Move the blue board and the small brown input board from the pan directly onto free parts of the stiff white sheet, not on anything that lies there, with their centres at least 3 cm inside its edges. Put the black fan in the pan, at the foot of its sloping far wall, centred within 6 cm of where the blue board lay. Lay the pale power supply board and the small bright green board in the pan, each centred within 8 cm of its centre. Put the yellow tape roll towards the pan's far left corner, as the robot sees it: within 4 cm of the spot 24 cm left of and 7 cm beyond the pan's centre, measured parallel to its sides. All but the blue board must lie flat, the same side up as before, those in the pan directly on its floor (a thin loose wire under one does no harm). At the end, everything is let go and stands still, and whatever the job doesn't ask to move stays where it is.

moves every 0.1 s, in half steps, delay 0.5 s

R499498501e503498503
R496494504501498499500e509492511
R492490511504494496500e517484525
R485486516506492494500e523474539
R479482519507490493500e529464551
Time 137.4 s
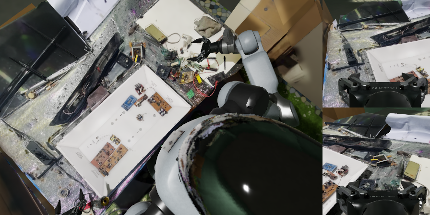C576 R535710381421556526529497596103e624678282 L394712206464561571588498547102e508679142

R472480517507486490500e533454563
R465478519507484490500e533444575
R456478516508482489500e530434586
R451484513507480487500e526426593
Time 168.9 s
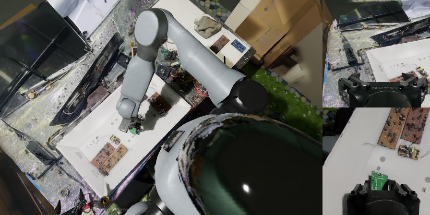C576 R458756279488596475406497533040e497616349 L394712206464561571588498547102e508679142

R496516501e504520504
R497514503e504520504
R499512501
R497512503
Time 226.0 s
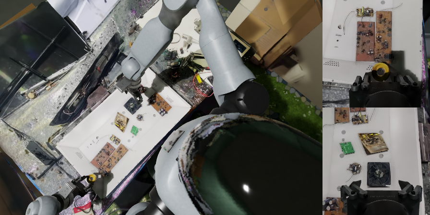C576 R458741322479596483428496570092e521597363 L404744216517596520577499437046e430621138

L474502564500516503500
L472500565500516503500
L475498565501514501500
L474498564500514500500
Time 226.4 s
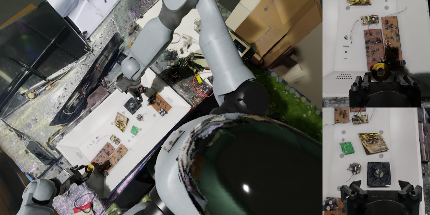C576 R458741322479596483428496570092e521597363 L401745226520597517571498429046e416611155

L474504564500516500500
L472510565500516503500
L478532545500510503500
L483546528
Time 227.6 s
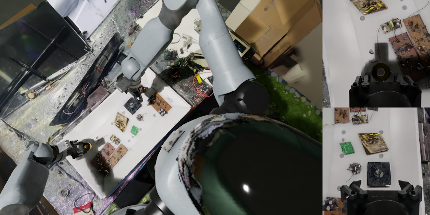C576 R458741322479596483428496570092e521597363 L391754256523597512550499413046e402613194

L493510504
L497512500
L496510501
L497508503
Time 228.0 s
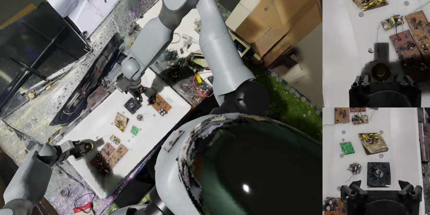C576 R458741322479596483428496570092e521597363 L392759256523597512550499413046e401616197

L496506504e500494520
L497504503e499492518
L493498501
L492496503
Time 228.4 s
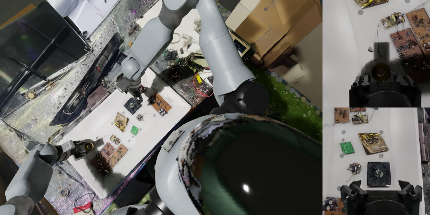C576 R458741322479596483428496570092e521597363 L391761256523597512550499413046e401617199

L493496504
L494496503
L497498503
hold
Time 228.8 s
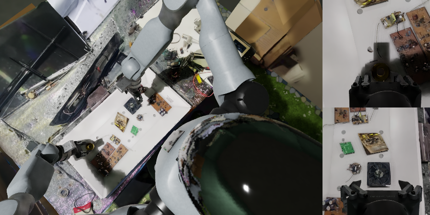C576 R458741322479596483428496570092e521597363 L392763256523597512550499413046e401616201

hold
hold
L500500500500500500514
L500500500500500500512
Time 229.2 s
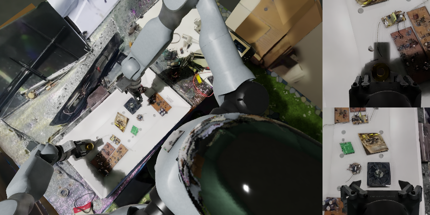C576 R458741322479596483428496570092e521597363 L391762256522597512550499413046e401616201

L500500500500500500509
hold
hold
hold
hold
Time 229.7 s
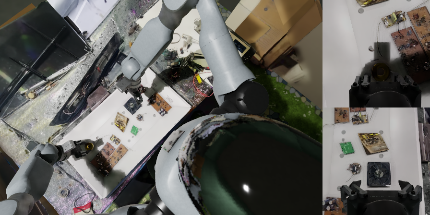C576 R458741322479596483428496570092e521597363 L391762256522597512550499413051e401616201

L497472500
L496446499
L489418497
L489410489
L486418489
L487430490
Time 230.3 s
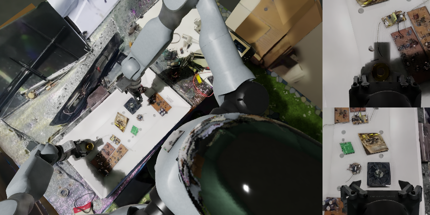C576 R458741322479596483428496570092e521597363 L391761256522597512550499413057e401615201

L496464493
L500488497
L507502496
L504502496
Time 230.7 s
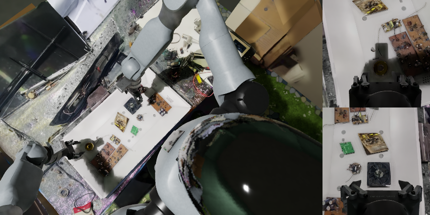C576 R458741322479596483428496570092e521597363 L388746255522597512550500414057e402607194

hold
hold
hold
hold
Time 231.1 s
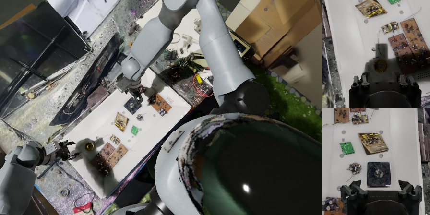C576 R458741322479596483428496570092e521597363 L387739254522597513550500413057e403603191

hold
hold
hold
hold
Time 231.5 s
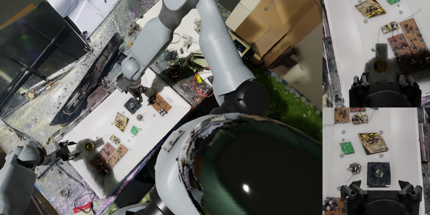C576 R458741322479596483428496570092e521597363 L387739254522597512550500413057e403603191

hold
hold
hold
hold
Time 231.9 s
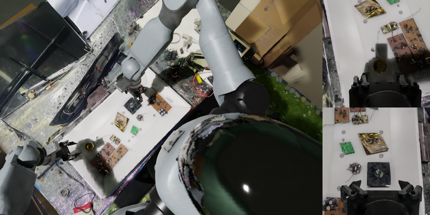C576 R458741322479596483428496570092e521597363 L387739254522597512550500413057e403603191

hold
hold
hold
hold
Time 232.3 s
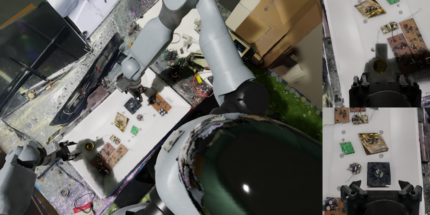C576 R458741322479596483428496570092e521597363 L387739254522597512550500413057e403603190

done
